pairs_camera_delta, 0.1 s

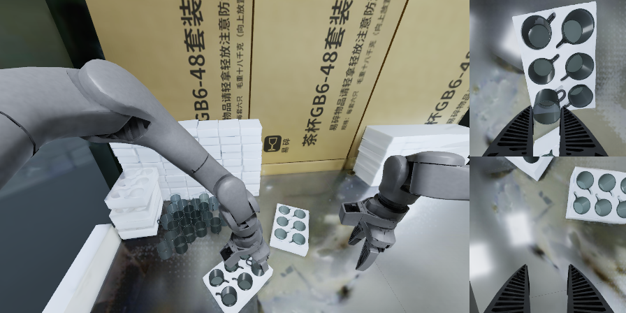R 389 312 606, 1 83 55, 22 -54 81, 74. L 87 370 666, 24 73 64, -51 -47 72, 53. Base. Camera 778, 0 -84 -55

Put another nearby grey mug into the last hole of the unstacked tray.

R: position x=+0 y=+0 z=+0 rotation rx=-0.1 ry=+0.0 rz=+0.0 grip=-1 | L: position x=+0 y=+7 z=+4 grip=-5 | base forward=+0 left=+0 turn_left=+0.0
